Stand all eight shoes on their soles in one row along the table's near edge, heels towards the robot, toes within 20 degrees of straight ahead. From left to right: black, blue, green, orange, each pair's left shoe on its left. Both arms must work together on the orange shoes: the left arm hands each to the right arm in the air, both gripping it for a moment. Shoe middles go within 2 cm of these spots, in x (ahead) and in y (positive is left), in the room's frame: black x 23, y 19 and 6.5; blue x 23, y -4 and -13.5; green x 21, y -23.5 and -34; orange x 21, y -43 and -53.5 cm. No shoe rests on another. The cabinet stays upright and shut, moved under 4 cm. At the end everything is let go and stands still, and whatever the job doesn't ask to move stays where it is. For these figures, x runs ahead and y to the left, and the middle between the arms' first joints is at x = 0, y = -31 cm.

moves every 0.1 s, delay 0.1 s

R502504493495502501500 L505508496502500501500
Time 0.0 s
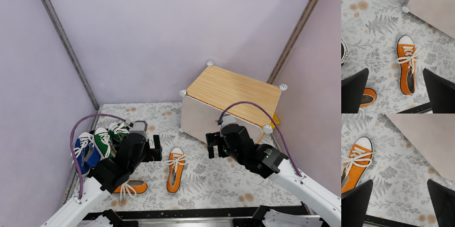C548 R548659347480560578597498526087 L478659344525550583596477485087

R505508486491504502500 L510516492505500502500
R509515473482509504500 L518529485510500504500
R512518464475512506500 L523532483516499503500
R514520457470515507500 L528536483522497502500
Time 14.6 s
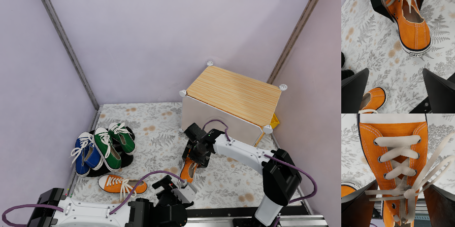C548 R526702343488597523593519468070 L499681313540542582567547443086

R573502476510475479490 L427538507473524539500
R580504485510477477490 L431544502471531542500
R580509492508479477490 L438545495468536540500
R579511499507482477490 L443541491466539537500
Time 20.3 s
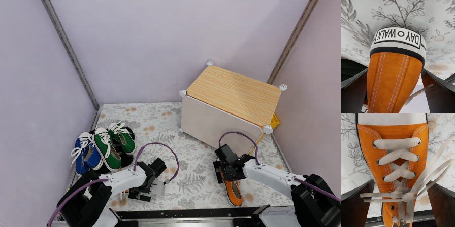C548 R573717333515592535597479513082 L452719323473595518487515402079

R499499501 L495502496498501503493
R499499501 L496501498
R499499501 L498500498
R499499501
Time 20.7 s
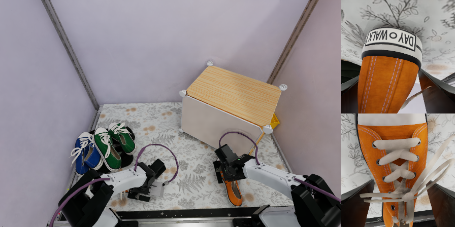C548 R573717333515592535597480512082 L450720322471594517487513402071

R499499501 L499500499499500500460
R499499501 L499500499499500500460
R499499501 L499500499499500500460
L500500499499500500460
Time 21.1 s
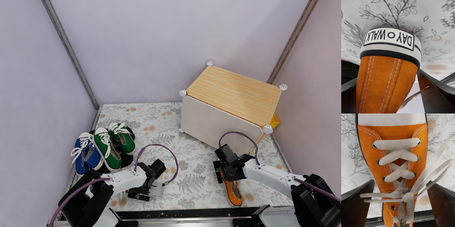C548 R572717333515592535597480512082 L450720322471594517486513402067

L500500499499500500460
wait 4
L510496498
L519491497
L538484494500503500490
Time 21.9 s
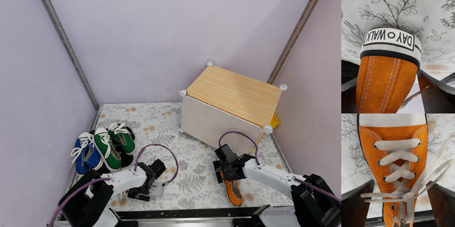C548 R572717334515592536597480512082 L451720322470594516486513402067

L554476493501505499460
R497488500 L567472495502515498460
R495477499 L570470496503522498460
R487458502499500501500 L566472495503529500490
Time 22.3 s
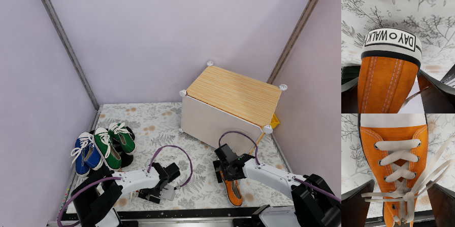C548 R571715334514592536597480512082 L467716321474595519473512405066

R482446501 L563474495502534502490
R466444506495500502500 L562474497502538502490
R454449510492500503500 L564474500503540502490
R445459502486500505500 L566473501504542501490
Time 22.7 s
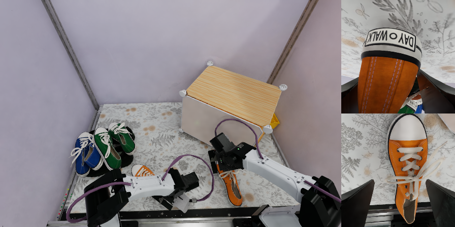C548 R561697341509591541598485513082 L487711319483595526442511419066

R440465491481500508500 L568472501505543501490
R441467474479500512500 L566472502505541500490
R443466464478499514500 L564472503505539499490
R454473459478499513500 L557474504505534498490
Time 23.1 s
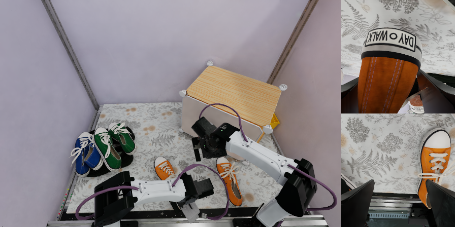C548 R539683344499594534598495517082 L505707318493595530415510449066

R462478459478499511500 L551476503505530498490
R474487464481500508500 L541478502504523497490
R481492469484500506500 L536479501504518496490
R491497476487500503500 L528481501504511495490
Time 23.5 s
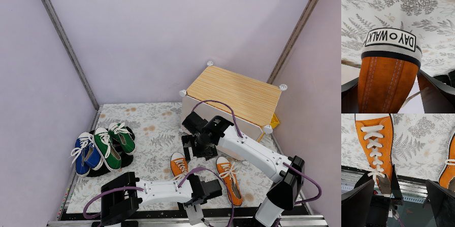C548 R526675337487597522598509518082 L516705319499595531404507474066

R497500482490500501500 L523482502504507494490
R500502487492500500500 L519483502504504494490
R502503489493500500500 L517483502504502493490
R501502490494500500500 L517482503504501493490
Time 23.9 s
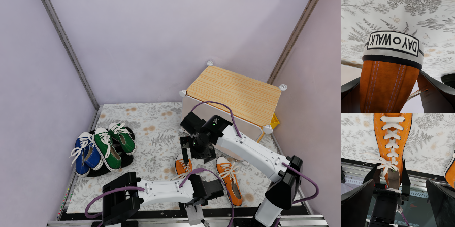C548 R524674334485597517598512517082 L518705319500595530402506481065

R501502491494500500500 L516482503504500493490
R501502492495500500500 L515483503504500493490
R501502495497500500500 L510488503503500495490
R501501498 L505492503503499497490
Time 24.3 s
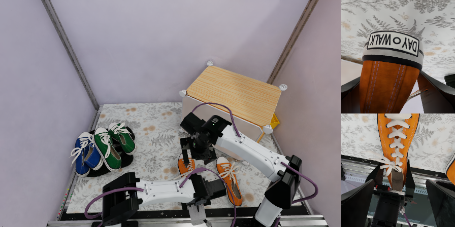C548 R524675332486598513598512517082 L521702319504595531402510483065

L502494504503499498490
L502494504502499498490
L502495502
L501496501
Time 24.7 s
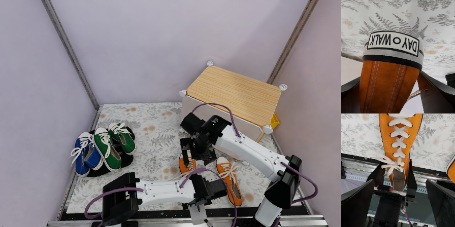C548 R524675332485598512598513517082 L522701319505594533402511483065

L501497501
L500498501
L500498500
hold
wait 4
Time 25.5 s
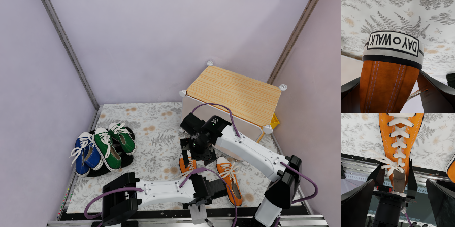C548 R524675332486598512598512517082 L522701319505594533402512483065

hold
hold
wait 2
R496509503499500501500
R492520505498501502500
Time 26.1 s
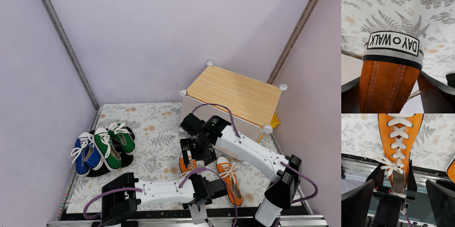C548 R524675331486598512598512517082 L522700319506594533402512483065

R489537506495501501500
R486548507494501501500
R486551507493501500500
R487550506494501500500
